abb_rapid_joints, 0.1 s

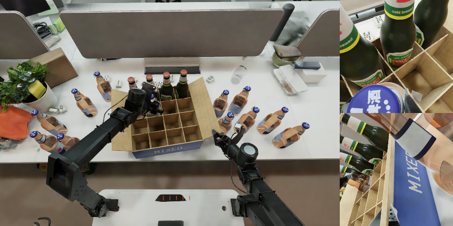R joints 7 57 13 29 -22 52, 305 -196 154, 84 49 -24, 9 -56 -82, 4. L joints -27 97 76 -16 -2 1, 447 86 190, 69 -34 -64, -44 -90 0, 41. Camera -8 2 896, 48 0 -87, 0 -100 0
T_ROB_R: MoveAbsJ [7.5,56.6,13.3,28.9,-22.2,52.0], vmax, fine, tool0;
T_ROB_R: g_MoveTo 3.9;
T_ROB_L: MoveAbsJ [-27.2,96.6,76.0,-16.3,-1.7,0.5], vmax, fine, tool0;
T_ROB_L: g_MoveTo 40.6;

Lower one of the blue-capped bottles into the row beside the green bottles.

T_ROB_R: g_MoveTo 0.0;
T_ROB_L: MoveAbsJ [-27.2,97.4,75.4,-15.4,-1.8,0.4], vmax, fine, tool0;
T_ROB_L: g_MoveTo 0.0;
